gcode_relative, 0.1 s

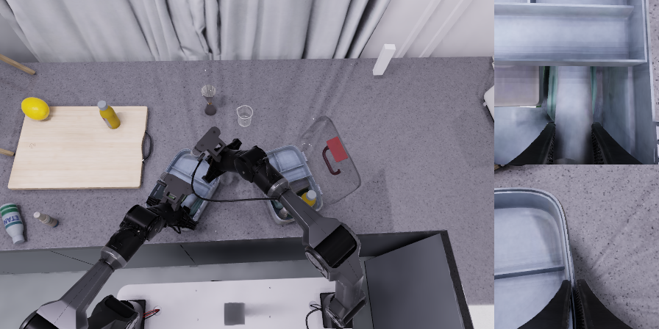R 396 55 92, 36 49 -79, 79 -61 -1, 3. L 260 130 71, 36 -24 -90, -52 -85 2, 24. Camera -1 0 1013, 38 -5 -92, -4 -100 4

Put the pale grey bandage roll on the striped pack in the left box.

T1 G91 G1 X0.0 Y0.0 Z0.0 A0.0 B0.0 C0.0 S0.0
T2 G91 G1 X6.0 Y-3.7 Z-2.8 A-1.6 B-1.1 C-0.1 S0.0
